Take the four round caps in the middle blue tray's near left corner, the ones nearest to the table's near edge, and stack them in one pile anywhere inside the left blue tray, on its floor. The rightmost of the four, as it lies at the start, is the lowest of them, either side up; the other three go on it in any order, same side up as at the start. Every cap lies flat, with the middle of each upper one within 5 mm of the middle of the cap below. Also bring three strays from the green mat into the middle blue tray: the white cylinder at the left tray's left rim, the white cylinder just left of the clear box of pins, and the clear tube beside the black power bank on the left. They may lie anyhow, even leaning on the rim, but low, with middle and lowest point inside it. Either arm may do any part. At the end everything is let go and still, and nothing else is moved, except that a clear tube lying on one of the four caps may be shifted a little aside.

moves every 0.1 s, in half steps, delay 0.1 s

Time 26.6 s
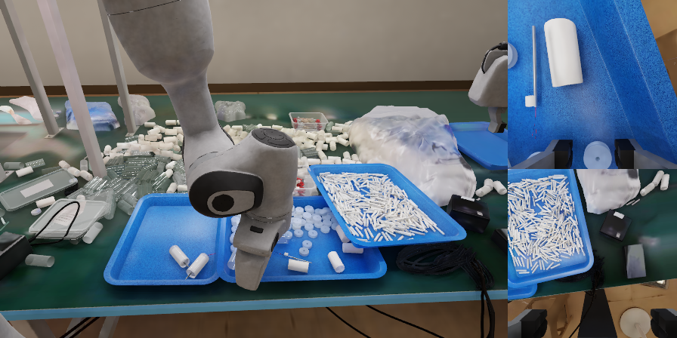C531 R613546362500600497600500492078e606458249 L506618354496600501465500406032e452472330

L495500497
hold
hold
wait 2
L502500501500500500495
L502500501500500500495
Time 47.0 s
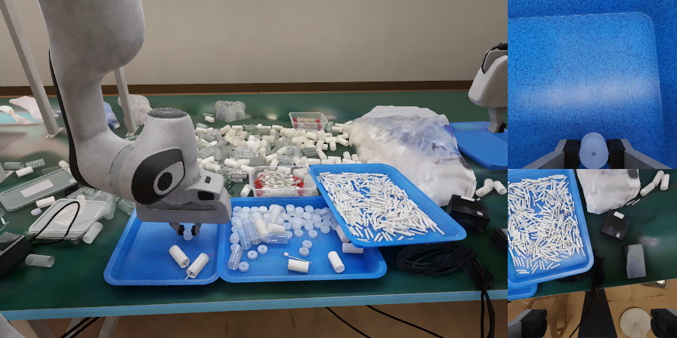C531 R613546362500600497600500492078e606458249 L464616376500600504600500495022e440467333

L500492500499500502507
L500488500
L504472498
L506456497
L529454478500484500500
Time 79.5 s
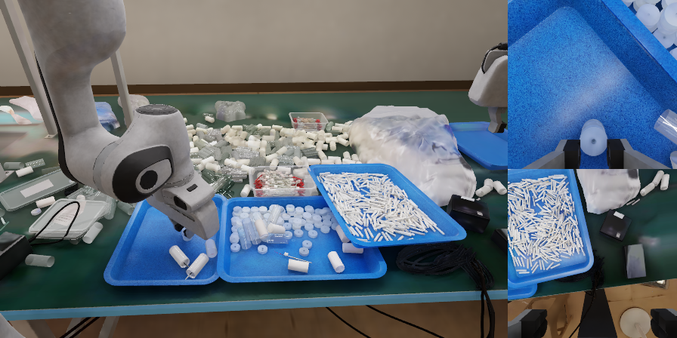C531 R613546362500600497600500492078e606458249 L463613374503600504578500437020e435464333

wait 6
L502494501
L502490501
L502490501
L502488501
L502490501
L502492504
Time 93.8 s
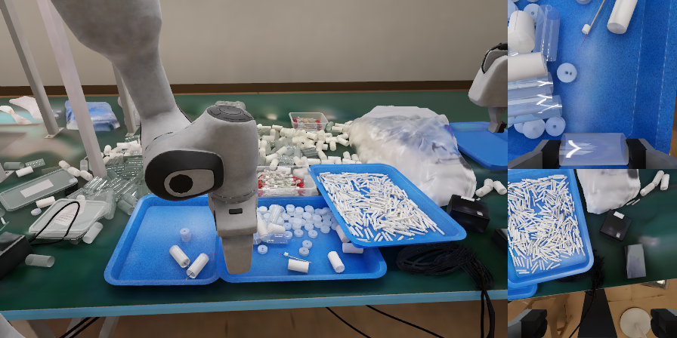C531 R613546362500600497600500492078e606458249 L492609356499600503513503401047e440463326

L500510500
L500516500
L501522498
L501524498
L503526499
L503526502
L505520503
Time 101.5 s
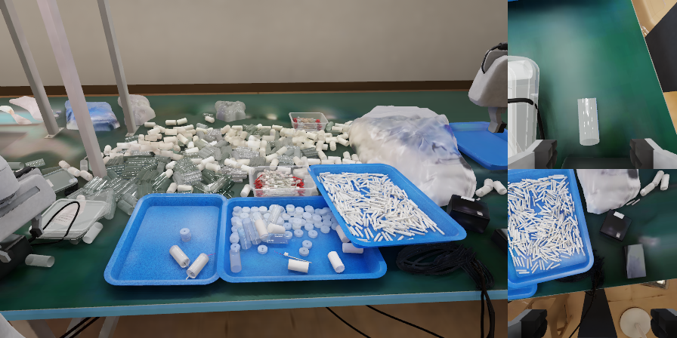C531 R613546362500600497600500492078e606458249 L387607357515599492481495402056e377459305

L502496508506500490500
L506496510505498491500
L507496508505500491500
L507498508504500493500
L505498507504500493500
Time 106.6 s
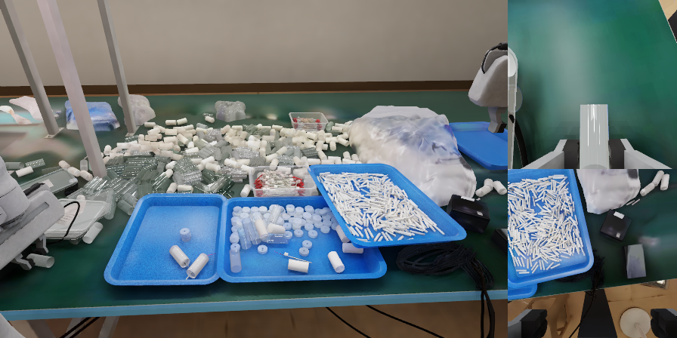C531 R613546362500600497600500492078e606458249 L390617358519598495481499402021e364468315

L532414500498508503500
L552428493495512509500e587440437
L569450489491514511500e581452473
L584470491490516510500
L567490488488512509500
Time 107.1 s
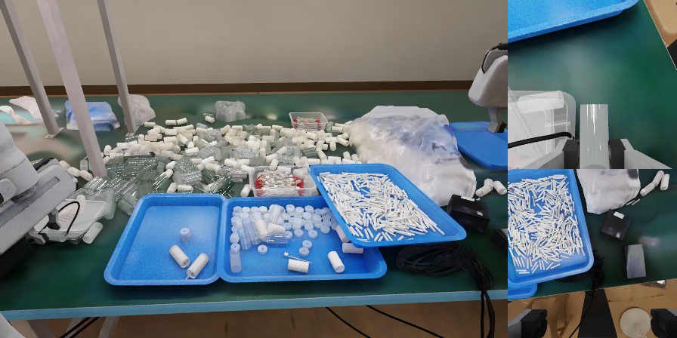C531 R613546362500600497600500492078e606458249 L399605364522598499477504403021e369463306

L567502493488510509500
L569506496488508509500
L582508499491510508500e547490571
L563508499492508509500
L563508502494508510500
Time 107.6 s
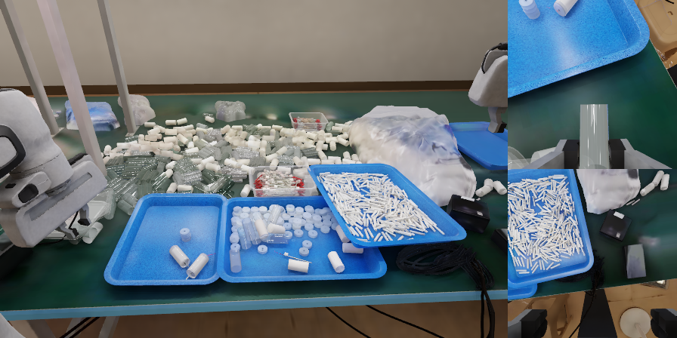C531 R613546362500600497600500492078e606458249 L414604365522597495469502405021e372462311

L563506507497508510500
L572506507497508510500
L557506505497506510500
L561506503498506511500e551494551
L563506502499508509500e555496548
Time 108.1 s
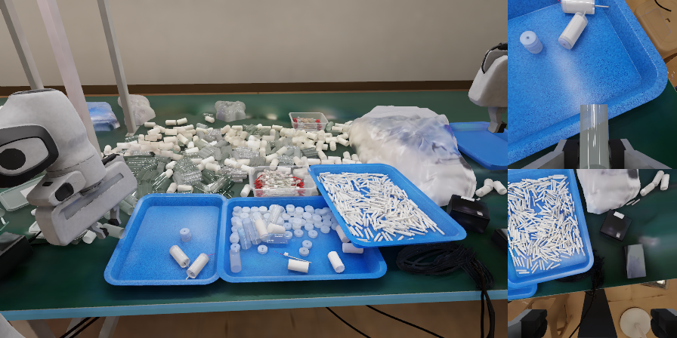C531 R613546362500600497600500492078e606458249 L428604365522597492464501407021e376462321

L576504500499510509500
L560504500499508509500
L566502499502508508500
L571502497502510508500
L580502493502510508500e559502541
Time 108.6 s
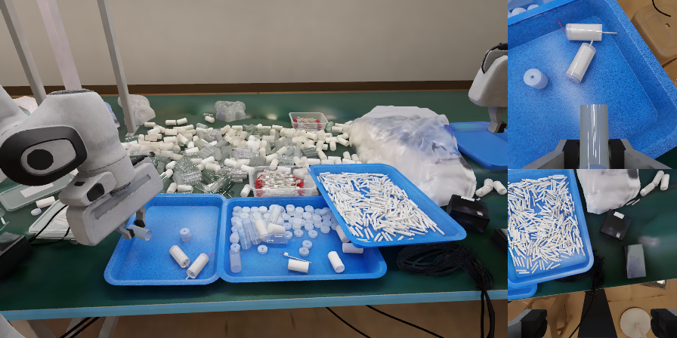C531 R613546362500600497600500492078e606458249 L442604364520598491459500409021e383463330

L562502497502508508500e546502532
L569502496501508505500
L574502497501510505500
L585504494500512504500
L573504494501510503500
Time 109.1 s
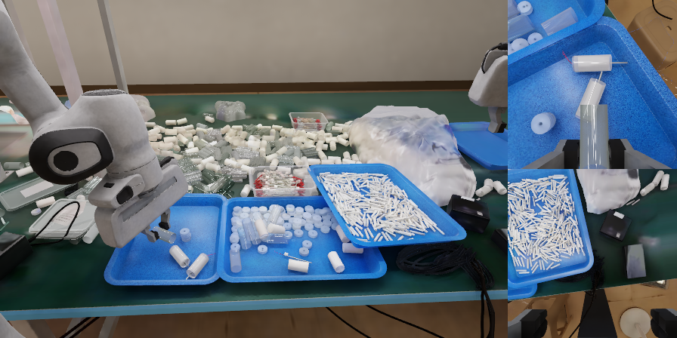C531 R613546362500600497600500492078e606458249 L455604363518598491454500411021e391464336

L578504492499510502500
L583504493499510502500
L593504491499510502500
L577504491498508503500
L579506491498510503500
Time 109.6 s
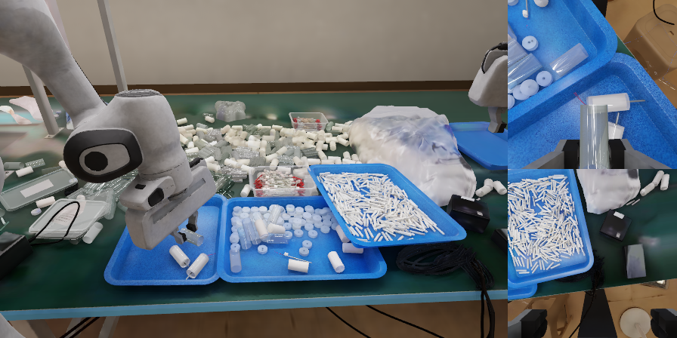C531 R613546362500600497600500492078e606458249 L470604361518598491449501414021e399465341

L584506491497510505500
L593508491498512503500
L577508491498510503500
L582508490498510503500
L585508489497510505500
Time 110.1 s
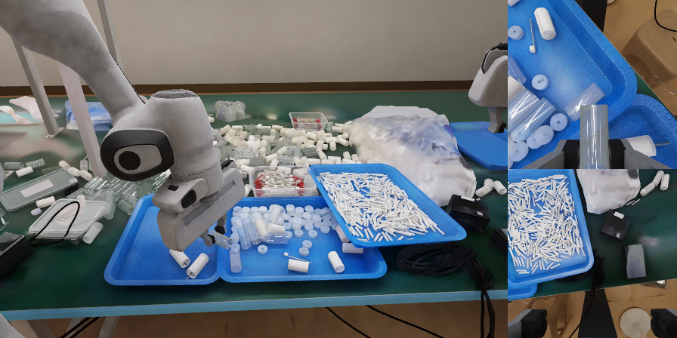C531 R613546362500600497600500492078e606458249 L484604359518598490444502417021e406468347

L597508489500512504500
L579508491500510504500
L580516489500510504500
L575522490498508503500
L574526492498508503500
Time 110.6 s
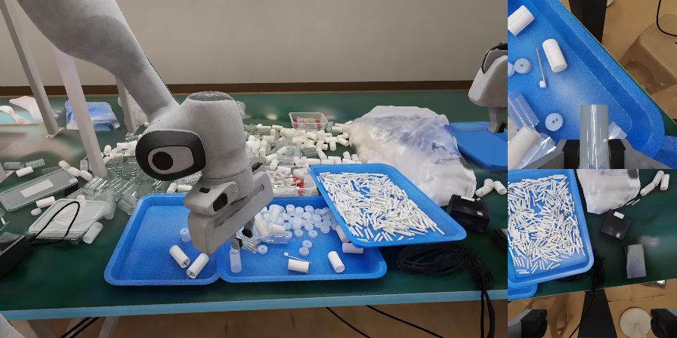C531 R613546362500600497600500492078e606458249 L498605357517598489439502421021e413472352

L560522493498506503500
L548530493498506503500
L535532495
L528534495
L525532496
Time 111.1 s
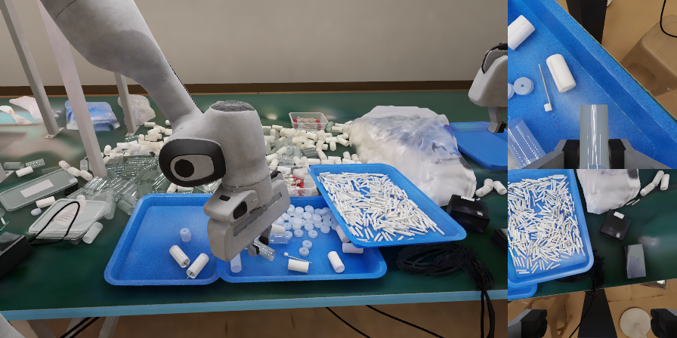C531 R613546362500600497600500492078e606458249 L505609357516598488437501423021e419478356

L525526496
L524522495
L523520497
L521518496
L521516496
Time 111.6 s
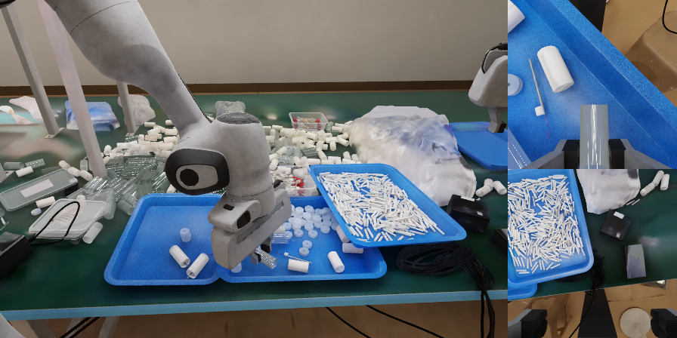C531 R613546362500600497600500492078e606458249 L506614356515598487436499423021e422481359

L521510496
L521504496
L520500498
L520498498
L518498497
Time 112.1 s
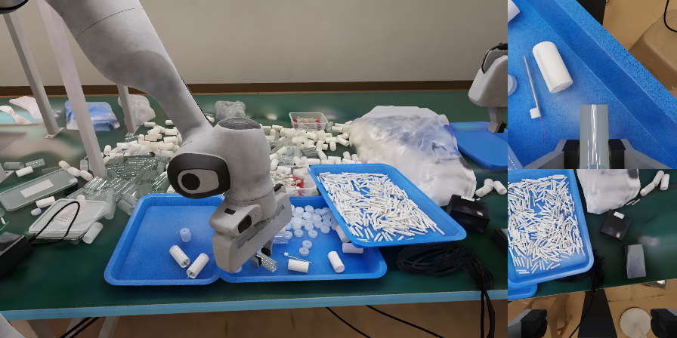C531 R613546362500600497600500492078e606458249 L506616356515598487436499423021e424483360

L513500498
L505500499
hold
L496502502
L496500502
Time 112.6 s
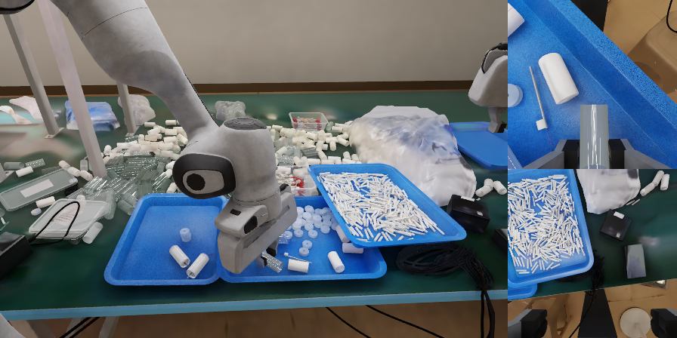C531 R613546362500600497600500492078e606458249 L509616356515598488436500423021e425483360

hold
hold
hold
L498498499500500500528
L498496499500500500528
L496478502500500500518
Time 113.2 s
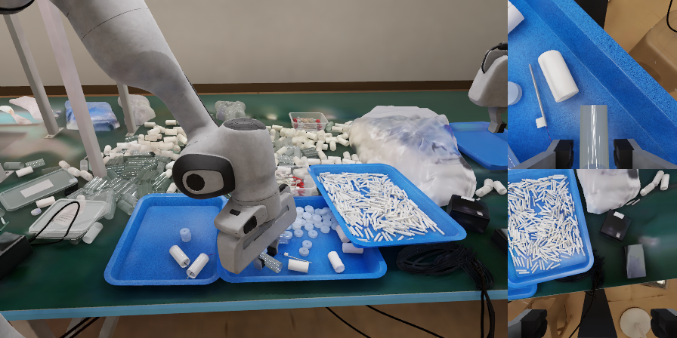C531 R613546362500600497600500492078e606458249 L508616356515598488436500423031e425483360

L494460503
L486428515500496500500
L474404524502492501500
L460414549502488504500
L446432566504484505500
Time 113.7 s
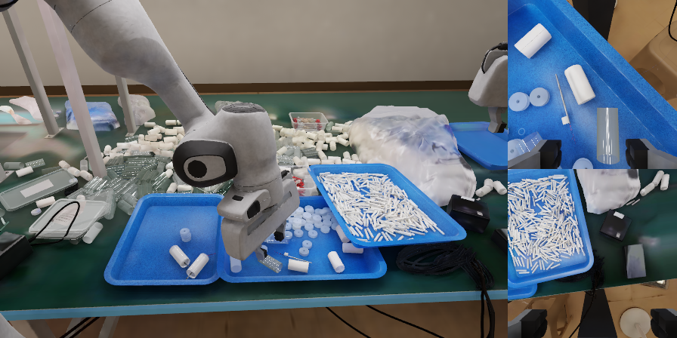C531 R613546362500600497600500492078e606458249 L511608360519597487439502421049e419481360

L441454574503482506500
L451474548503488506500
L458484548501488505500
L467490553501488505500
L470490571500484504500
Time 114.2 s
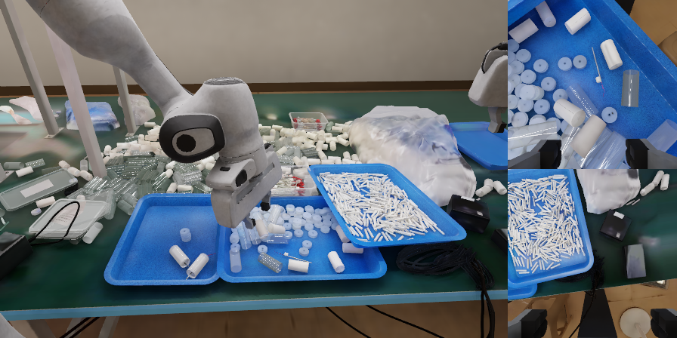C531 R613546362500600497600500492078e606458249 L504602373522597492448505415049e410477357

L475492559500488504500
L472494567500488504500e500492493
L473498570498486503500e499496497
L474500580499484502500
L480498562499488502500
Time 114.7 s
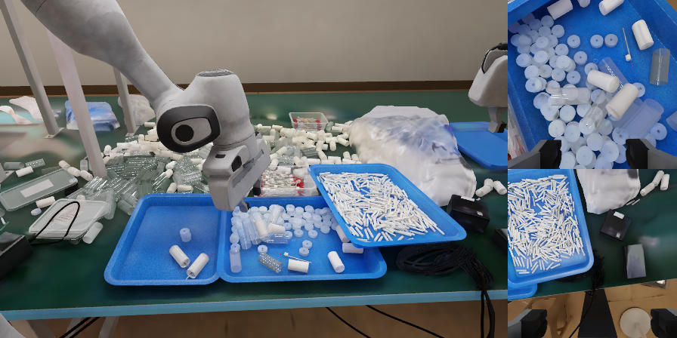C531 R613546362500600497600500492078e606458249 L501601385523597495456506411049e408478357

L482500563497488501500
L485500565496488500500
L483502578497484498500
L486504559497490498500
L488506560495488497500
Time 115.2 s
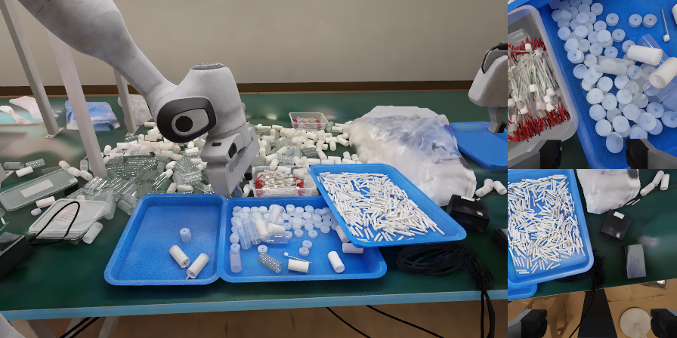C531 R613546362500600497600500492078e606458249 L496600402523597501466509406049e407479359

L490508557494490499500
L492506558494488499500
L495506544494492499500
L498508536494494499500
L498510527494494499500
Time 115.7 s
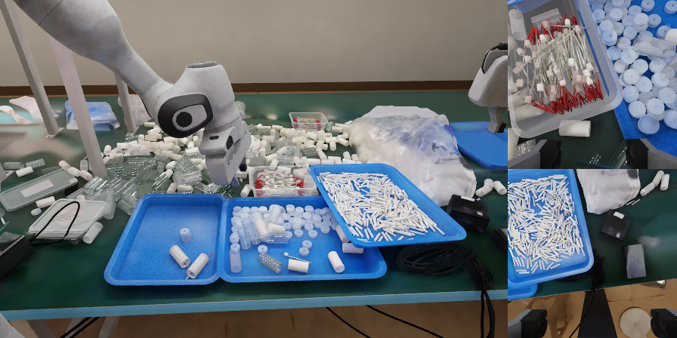C531 R613546362500600497600500492078e606458249 L493601413525597503474510404049e405483362

L499512525494496499500
L501510522494496499500
L503508518496496500500
L506506510
L507508504
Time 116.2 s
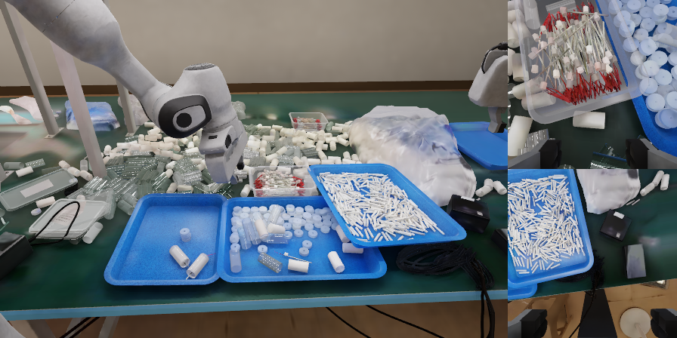C531 R613546362500600497600500492078e606458249 L492603418526597504478510403049e404486364

L509512501496498500500
L510514499
L512514500
L514510499
L514504499
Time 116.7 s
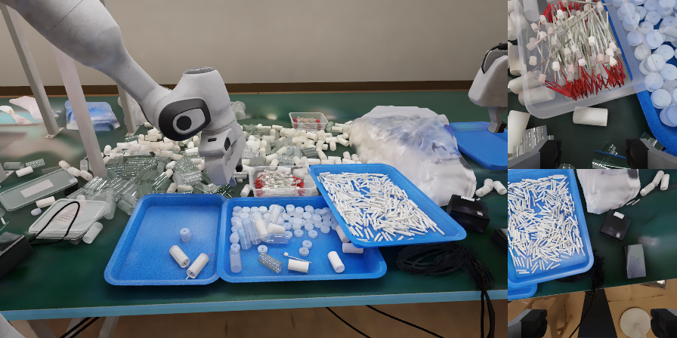C531 R613546362500600497600500492078e606458249 L491606419525597503479509403049e404487365

L514500499
L514496499
L513496498
L513496498
L511496497
L507496500
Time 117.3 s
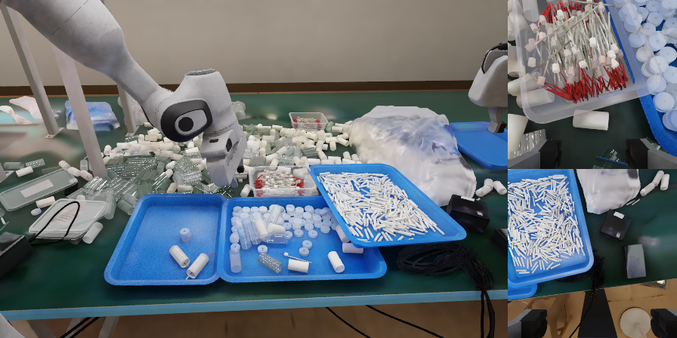C531 R613546362500600497600500492078e606458249 L492606419526597502479508403049e405488365

hold
L497496501
L493496500
L494498499
L494496499
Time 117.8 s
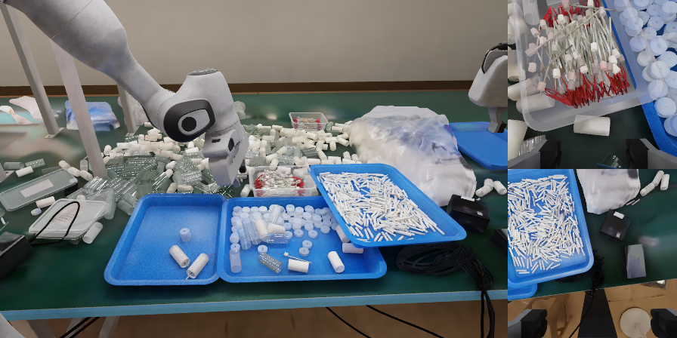C531 R613546362500600497600500492078e606458249 L493607419526597502479508403049e406488366

L497496498
L497496498
L497496498
L497496498
L498496496
L498498496
L499500495
L499500495
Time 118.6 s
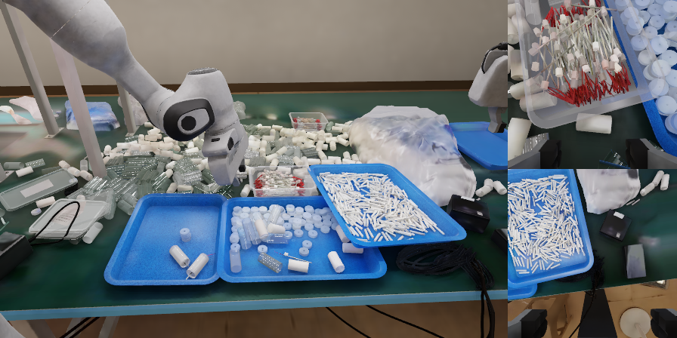C531 R613546362500600497600500492078e606458249 L493606419526597502479508403049e406488365

L499500495
L499500495
hold
hold
hold
hold
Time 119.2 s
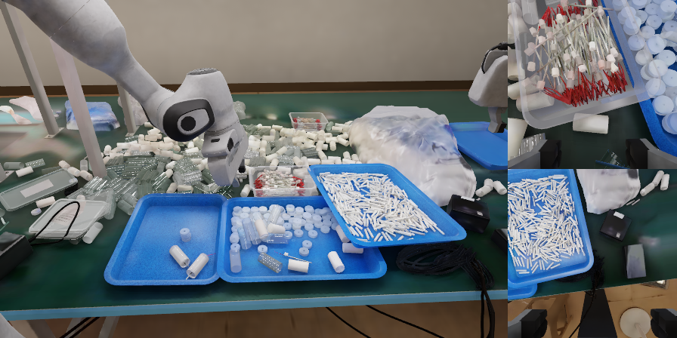C531 R613546362500600497600500492078e606458249 L493606419526597502478508403049e406487365

hold
L503512502501496498500
L510524503500496496500
L514538504
L517546503
L522548501
L526548503
L525546508
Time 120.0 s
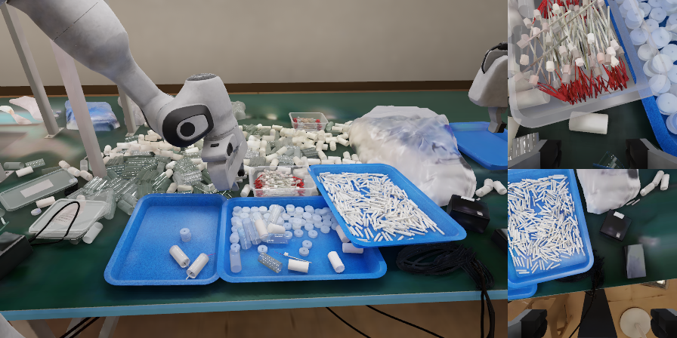C531 R613546362500600497600500492078e606458249 L493609418526597503479508402049e408488366

L525542512
L524542514
L525540517
L525542517
L523536516
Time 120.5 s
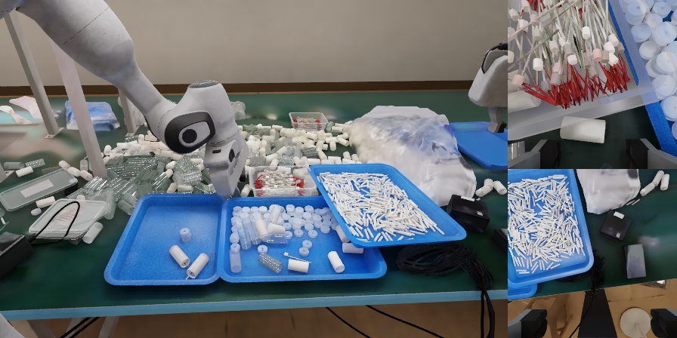C531 R613546362500600497600500492078e606458249 L494613417526597502480507402049e409490367

L521532515
L521528515
L519526516
L519524516
L516524512
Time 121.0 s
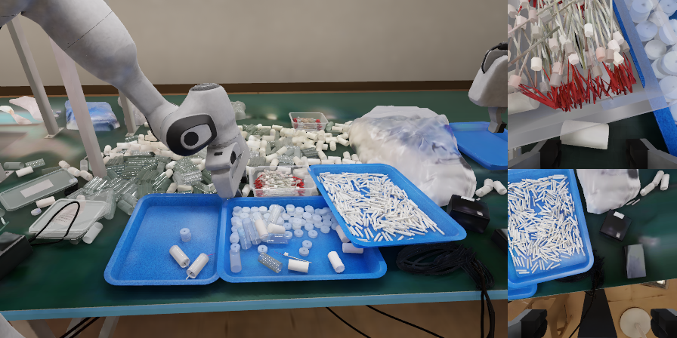C531 R613546362500600497600500492078e606458249 L494614418526596502480508402049e410492368

L514520508
L507514504
L503504502
L497496501
L496492500
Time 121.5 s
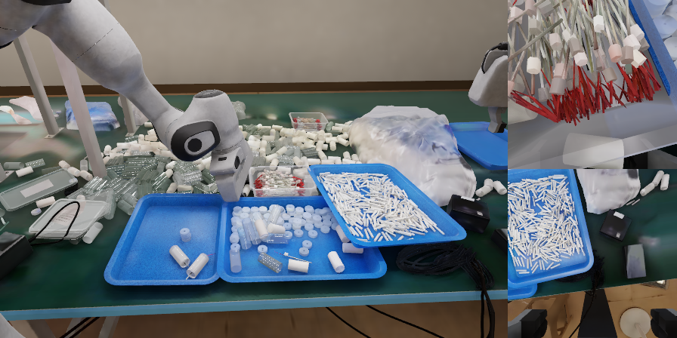C531 R613546362500600497600500492078e606458249 L497618419528596502480508402049e411496370

L496492500
L496492500
L496492500
L496492500
L496492500
L496492500
L496492500
L496492500502500501495
L496492500502500501495
L496492500501500503495
L495492497501500503495
L495492497501500503495
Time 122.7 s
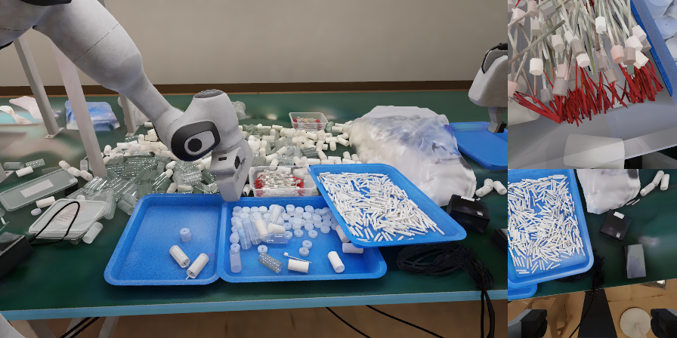C531 R613546362500600497600500492078e606458249 L497618420528596503480509402040e411496371

L495492497501500503495
L495494497501500503495
L495494497501500503495
L494496494499500502495
L495498493499500502509
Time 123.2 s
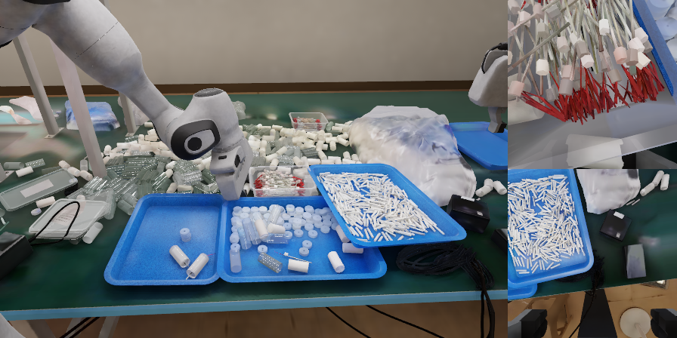C531 R613546362500600497600500492078e606458249 L497617420528596503481509402035e411496370

L496500491
L489486496
L482470499
L466440506499500502500
L456414509498498503500
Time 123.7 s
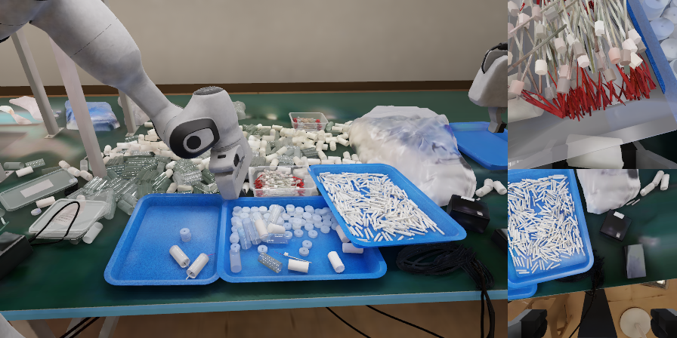C531 R613546362500600497600500492078e606458249 L496616420527596504480509402035e411493369

L472398481499498506500
L491394451498498508500
L522424423498498508500
L544452408496498507500
L555476405496496507500
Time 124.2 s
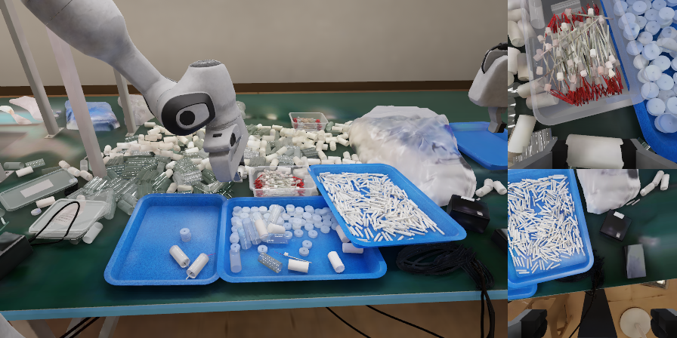C531 R613546362500600497600500492078e606458249 L494601416522597506481511402035e408482361

L543490435495498504500
L546494441496498502500
L546496446498496503500
L552498438498496503500
L559498430499496506500
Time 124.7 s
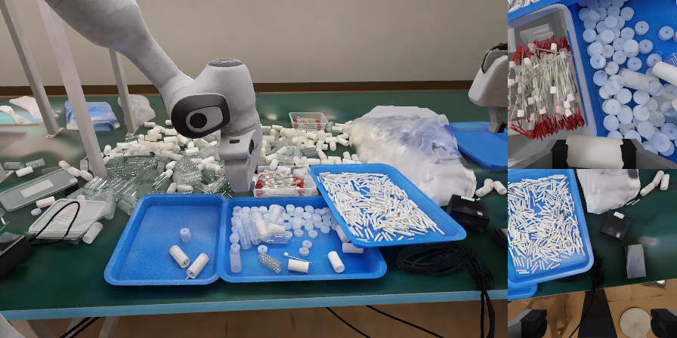C531 R613546362500600497600500492078e606458249 L503599402518598506482509402035e416477356

L564496426500498507500
L563494428502498508500
L543494453503498506500e545488475
L542494455503498506500e545490475
L543496453503498506500
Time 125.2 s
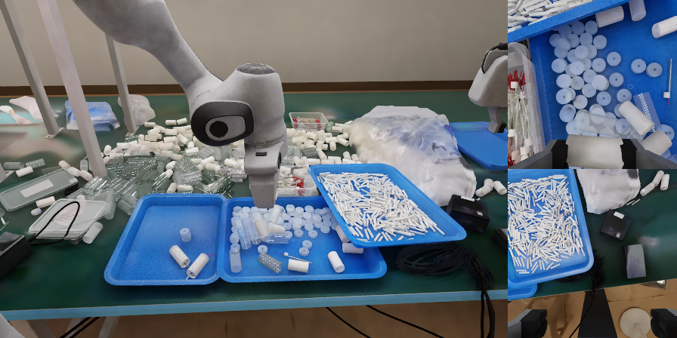C531 R613546362500600497600500492078e606458249 L514599388514599506483508402035e425475352

L553498441501498505500
L562498429500498507500
L566498427500498507500
L568496431502500508500
L552496458
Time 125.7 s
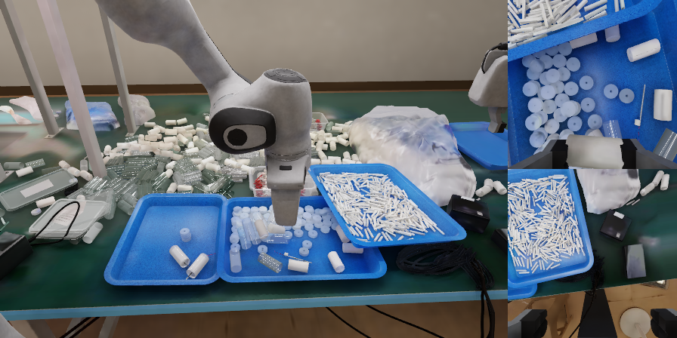C531 R613546362500600497600500492078e606458249 L521599376509599507485508402035e432474348

L554504462501500505500
L555512460501498505500
L562520453
L559544458501500505500
L551564467499500506500
